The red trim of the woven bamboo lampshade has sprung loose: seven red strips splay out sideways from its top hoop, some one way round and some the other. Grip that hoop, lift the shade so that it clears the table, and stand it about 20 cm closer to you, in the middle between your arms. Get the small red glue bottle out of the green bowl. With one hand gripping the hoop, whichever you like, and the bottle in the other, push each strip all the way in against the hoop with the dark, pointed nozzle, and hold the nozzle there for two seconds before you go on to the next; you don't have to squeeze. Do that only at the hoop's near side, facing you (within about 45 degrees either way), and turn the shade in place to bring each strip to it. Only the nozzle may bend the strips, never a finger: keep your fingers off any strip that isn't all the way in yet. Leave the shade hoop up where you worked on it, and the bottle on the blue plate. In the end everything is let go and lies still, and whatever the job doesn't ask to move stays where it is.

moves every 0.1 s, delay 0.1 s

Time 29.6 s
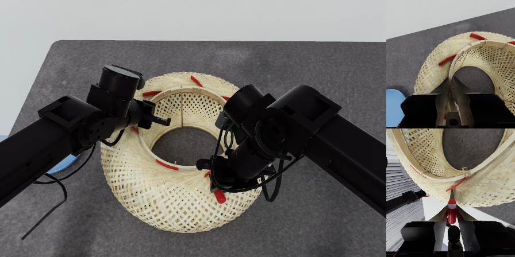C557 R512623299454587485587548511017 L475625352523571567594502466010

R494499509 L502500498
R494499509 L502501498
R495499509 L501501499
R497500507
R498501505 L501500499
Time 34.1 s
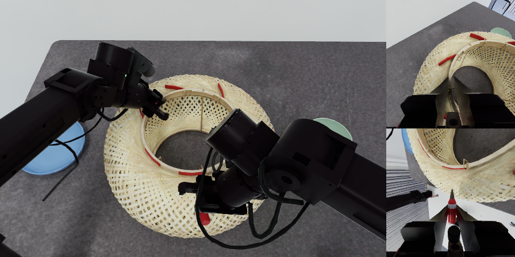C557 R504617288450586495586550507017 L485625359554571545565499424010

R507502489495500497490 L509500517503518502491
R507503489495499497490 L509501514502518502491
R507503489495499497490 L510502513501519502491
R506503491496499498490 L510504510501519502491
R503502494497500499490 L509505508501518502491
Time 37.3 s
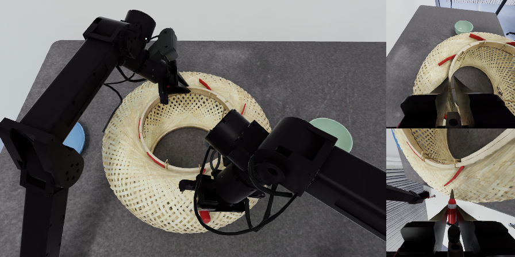C557 R504623291452587491587548505017 L499625367570571507510500400010

R491498515
R493498511
R495498512
R496498512
R496498512
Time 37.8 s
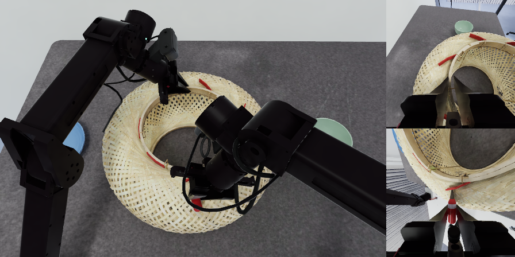C557 R501623296452587488587548504017 L499625367570571507510501400010

R497498511
R498498511
R498498512
R499498510
R499499507
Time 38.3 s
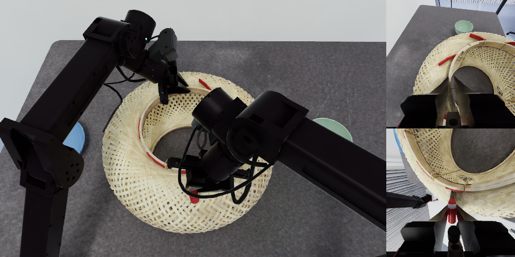C557 R500623299452587488587548504017 L499625367570571507510501400010

R499500505
R499500505
R499500506
R499500506
R500500505
R500500505
R500500505
R500500505
R500500505
R500500504
R500500504
R500500504
R500500503
R500500503
R500500503
R500500502
R500500502
R500500502
R500500502
R500500502
R500500502
R500500502
R500500502
R500500502
R500500502
R500500502
R500500502
R500500500
R500500499
R501497489
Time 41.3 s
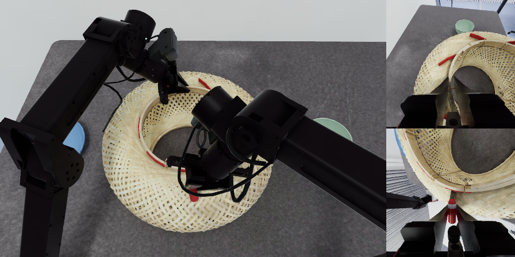C557 R500623299452587489587549505017 L499625368570571508510502401010

R501494479
R508490468499499499490
R515489459496498499490 L500499503
R513495463493497499490 L498498506
R521499469491496498490 L498498506
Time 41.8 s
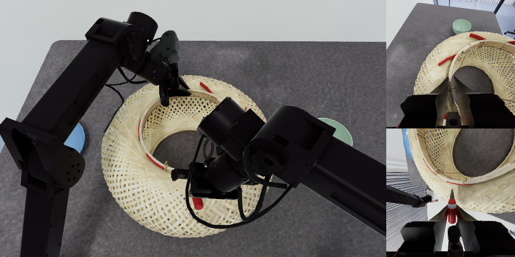C557 R503618293451587498586549510017 L500626366570571505508499400010

R531500473491495498490 L498499505
R536500478491495498490 L499499503501499500521
R534501483491494499490 L499499501500499500521
R527502485491494499490 L497498502501499501515
R521502484491493500490 L495497502
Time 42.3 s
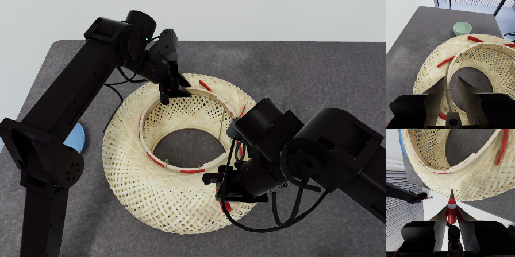C557 R517618294453588498588547510017 L500625366571570506509499400030

R512501481490494501490 L492492502
R506501480490495501490 L489489501500497502500
R502500479490496501490 L488492501500493502500
R500499479491497501490 L488495500499489503500
R500499479491497501490 L488494502502483502500
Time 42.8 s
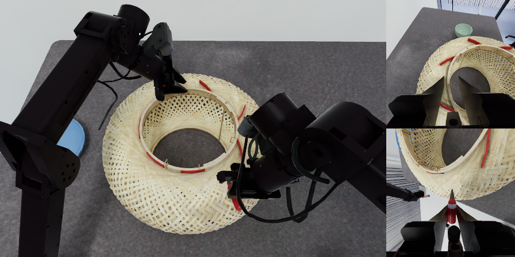C557 R520618294453588496587547513017 L496620366571570510516498401030

R500500480491497501490 L486496503502479502500
R500500480490497501490 L484498504503477502500
R499499484493498501490 L482499502503477502500
R499499490496499501490 L481499500502476502500
R500500495 L480499499502476502500
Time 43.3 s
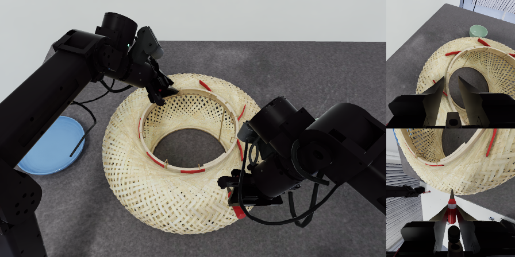C557 R520618290453587489587548512017 L489619363563571532547498412030

R500500498 L480498497502476501500
L481498496503476501500
L482498495503476502500
L482497494503475502500
L482497492502475502500
